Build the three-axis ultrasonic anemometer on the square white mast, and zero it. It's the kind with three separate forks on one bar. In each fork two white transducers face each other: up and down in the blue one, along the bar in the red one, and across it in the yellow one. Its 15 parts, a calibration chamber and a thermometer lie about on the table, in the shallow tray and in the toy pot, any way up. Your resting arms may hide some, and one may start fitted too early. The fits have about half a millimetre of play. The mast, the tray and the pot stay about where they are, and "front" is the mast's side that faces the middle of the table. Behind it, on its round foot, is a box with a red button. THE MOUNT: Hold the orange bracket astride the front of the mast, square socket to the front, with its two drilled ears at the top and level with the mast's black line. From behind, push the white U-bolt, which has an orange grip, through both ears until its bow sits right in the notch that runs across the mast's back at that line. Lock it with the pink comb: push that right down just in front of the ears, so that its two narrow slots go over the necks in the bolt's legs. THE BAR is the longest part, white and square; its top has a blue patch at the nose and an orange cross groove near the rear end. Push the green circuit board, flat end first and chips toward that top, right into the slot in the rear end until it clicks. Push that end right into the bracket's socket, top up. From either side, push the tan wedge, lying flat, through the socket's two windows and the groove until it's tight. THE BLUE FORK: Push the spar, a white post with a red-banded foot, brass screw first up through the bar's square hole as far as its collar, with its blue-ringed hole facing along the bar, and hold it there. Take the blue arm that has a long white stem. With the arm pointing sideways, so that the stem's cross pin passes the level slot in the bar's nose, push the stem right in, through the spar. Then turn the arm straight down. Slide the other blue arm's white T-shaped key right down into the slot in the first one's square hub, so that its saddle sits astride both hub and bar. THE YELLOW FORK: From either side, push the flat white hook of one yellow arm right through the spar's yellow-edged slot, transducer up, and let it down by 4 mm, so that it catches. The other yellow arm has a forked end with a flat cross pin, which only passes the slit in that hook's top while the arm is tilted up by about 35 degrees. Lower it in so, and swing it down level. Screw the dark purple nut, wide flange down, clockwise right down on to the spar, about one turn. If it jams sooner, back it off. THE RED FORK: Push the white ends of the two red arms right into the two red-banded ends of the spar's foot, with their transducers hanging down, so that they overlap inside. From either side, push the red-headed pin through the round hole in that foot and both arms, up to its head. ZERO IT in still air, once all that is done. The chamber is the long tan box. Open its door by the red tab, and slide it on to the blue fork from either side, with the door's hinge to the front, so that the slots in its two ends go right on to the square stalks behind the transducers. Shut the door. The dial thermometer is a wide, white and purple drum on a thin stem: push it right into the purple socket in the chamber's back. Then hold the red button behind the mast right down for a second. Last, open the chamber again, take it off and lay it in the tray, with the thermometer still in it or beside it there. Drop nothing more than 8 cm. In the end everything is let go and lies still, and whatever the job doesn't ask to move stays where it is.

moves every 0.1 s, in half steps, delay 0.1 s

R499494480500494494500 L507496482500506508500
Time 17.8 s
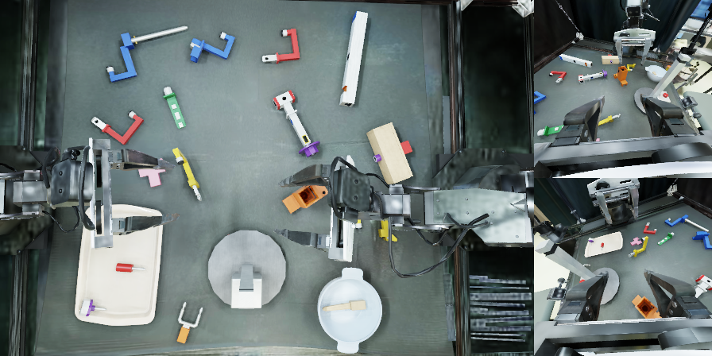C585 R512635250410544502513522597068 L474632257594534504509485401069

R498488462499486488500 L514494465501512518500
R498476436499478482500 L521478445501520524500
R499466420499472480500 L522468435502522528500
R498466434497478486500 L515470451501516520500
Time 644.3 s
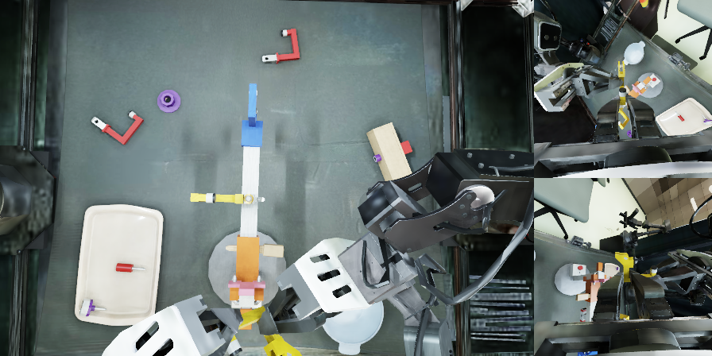C585 R505589220439547436437423504010 L498584224563578500440549437009

R498502502500502500511
hold
hold
hold
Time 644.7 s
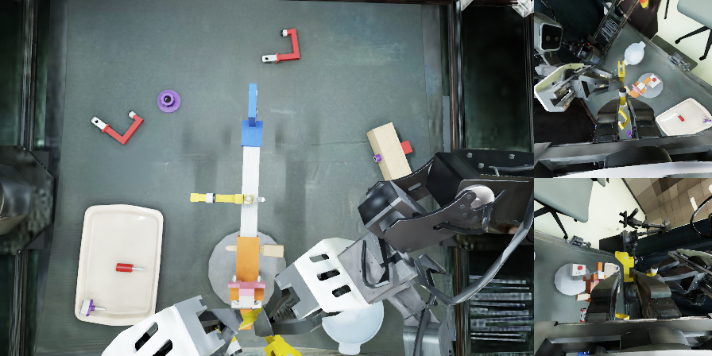C585 R505588220439547436437422504021 L498583224563577500440549437009

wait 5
R513492513
R524482527
R537472542
R545464545
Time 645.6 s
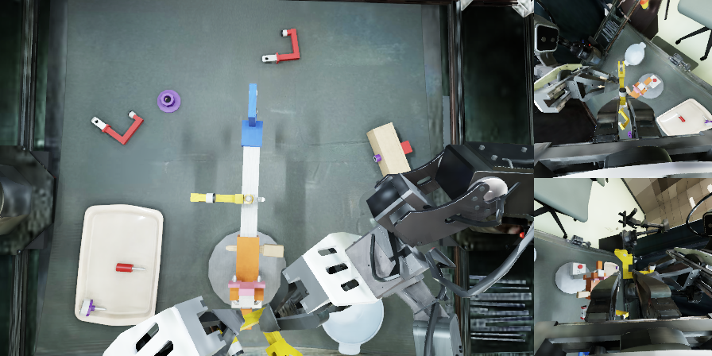C585 R506586223438546437437422504021 L498583224564577500440549437009

R550454539500498504506
R554448531502498508506
R541458520502498508500
R543456514500498508500
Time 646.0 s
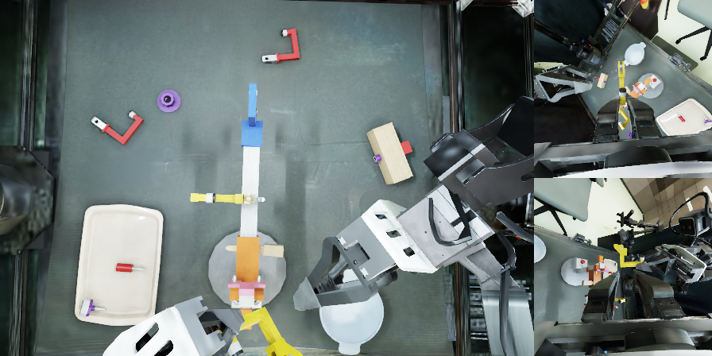C585 R515578230436545437439420504027 L498583224564577500440549437009

R547450513500498508500
R555442517503500510500
R539456510502500508500
R541456510 L510506503504502498492
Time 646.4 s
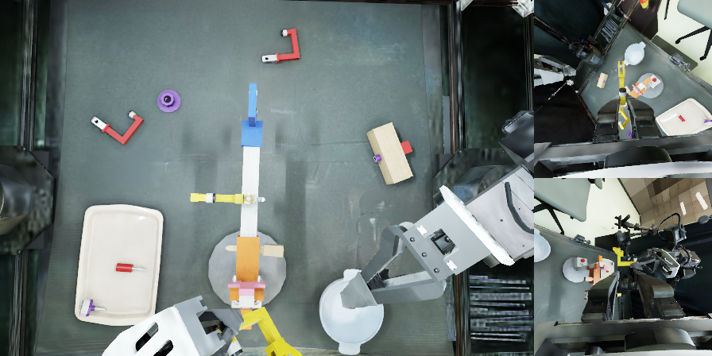C585 R523570232434543438444417503027 L498583224563577500440549437009

R547450509500500504500 L518510507508506496492
R557442513502500506500 L527514510510508493492
R543458510 L521516509508506498492
R545462507500500500500 L529522516512506497492
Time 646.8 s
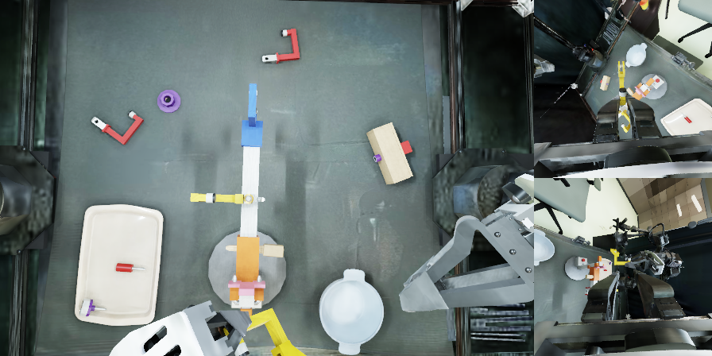C585 R532562234432541439446416502027 L500584224566575499439553441009

R554462507 L539526520516510495492
R567456508498500496500 L545528523518512493492
R546468505 L533524518512508495492
R550478503497502488500 L535526522514510495492
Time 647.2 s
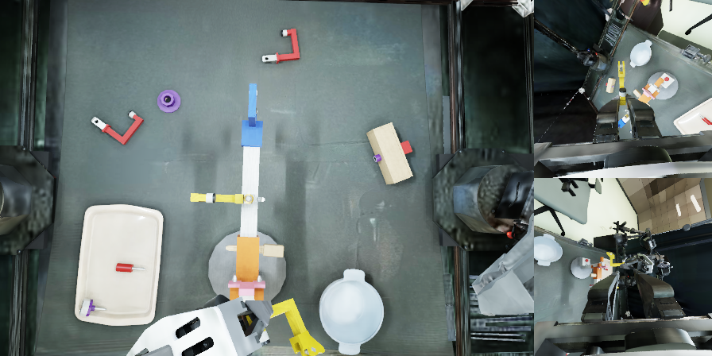C585 R542556235432542440446416503027 L506586226569573501437560450009

R564484502495502480500 L543530524518514493492
R566488504495504478500 L546532527520512493492
R562500506488506473500 L550534531522514493492
R562512502484506465500 L556540535525518490492
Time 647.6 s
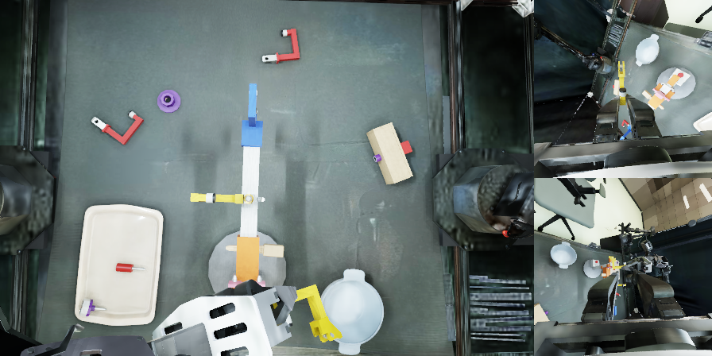C585 R553554236435547440437423508027 L513590229572569502436568463009

R554526503480506461500 L560542539529520490492
R544532501478506461500 L558544541529520490492
R536538502476504461500 L554542541529520490492
R528542502474504459500 L552544541529520490492
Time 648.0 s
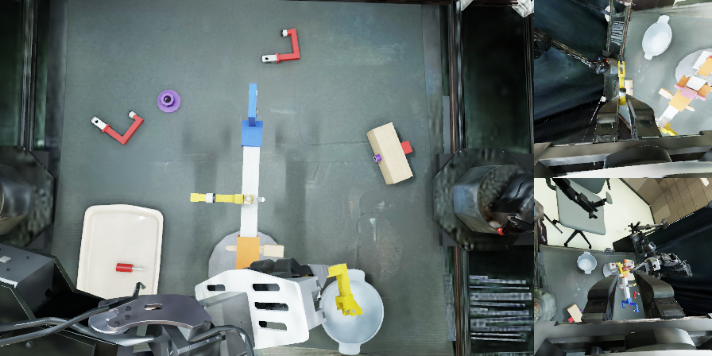C585 R562557235443553438423440520027 L523596234577564503437576485009

R522544503472504460500 L544538537527518490492
R518544503472504462500 L536536536523514491492
R514546505470504462500 L521524523514508495492
R510544507470504462500 L511514513506502498492
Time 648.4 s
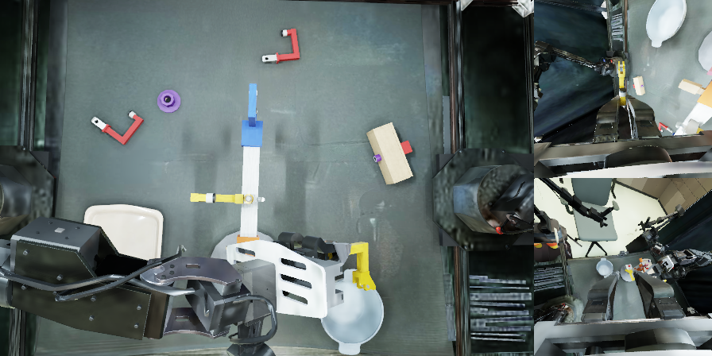C585 R567564235452555432413462531027 L530601239581558504442581504009

R506544508468502462500 L502510508
R503542510468502462500 L502508506
R499542512468500462500 L500510506
R495540512468500462500 L500506506
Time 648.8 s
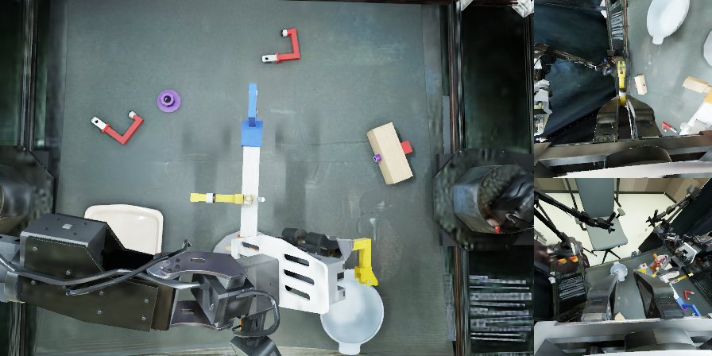C585 R569571235461552424408488538027 L531602240582557504442582507009

R493540512466500462500 L500506504
R491538513466500464500 L500508506
R487536515466498464500 L500508504
R485536515468498462500 L500506506
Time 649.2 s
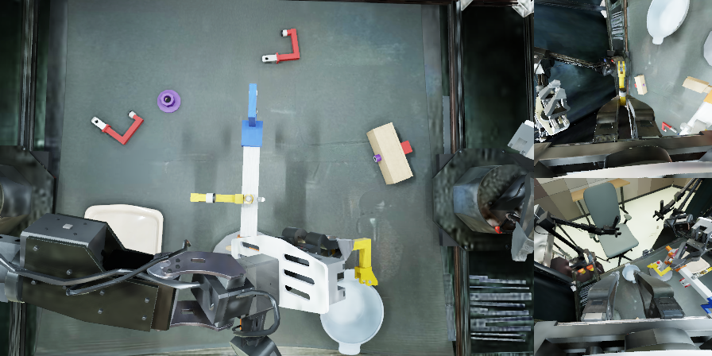C585 R567578237470545416410515540027 L531602240582557504442582507009

R481536515468496464500 L500506506
R479536515468494464500 L500504504
R473536516468492464500 L500506504
R469538518468492464500 L500504506
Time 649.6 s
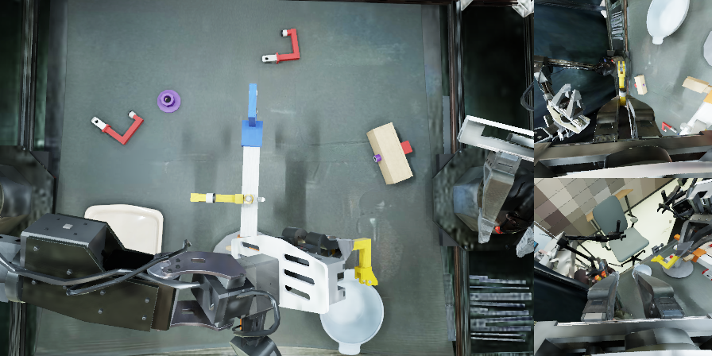C585 R564583241478534409416541536027 L531602240582557504442581507009

R461542518468490464500 L500508504
R455544519468490464500 L500506504
R449548517472488468500 L500508506
R443548517476488471500 L500504506
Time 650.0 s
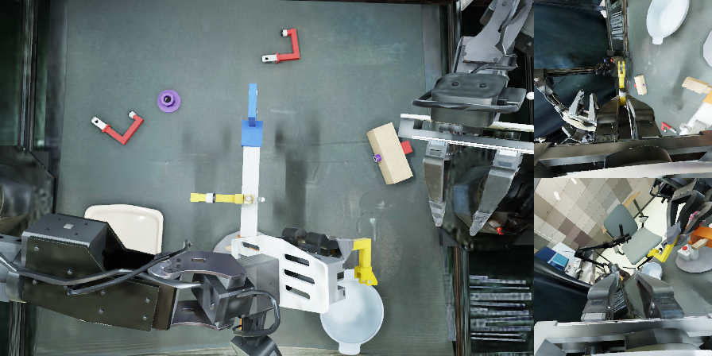C585 R556591245487521403428566524027 L531602240582558504442581506009

R451538513483488479500 L500502504
R456534509487490487500
R460528506492490492500
R466526504494490492500
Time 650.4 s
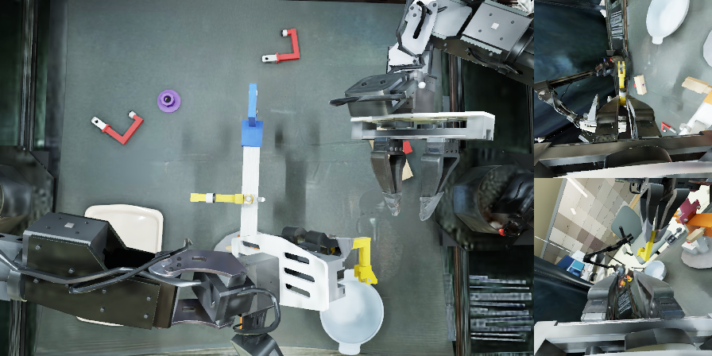C585 R548599248494512401438577513027 L531602240582558504442581506009

R472520502494492494500
R480512499496492498500 L500502504
R484510499496494500500 L500504504
R486506497498494502500
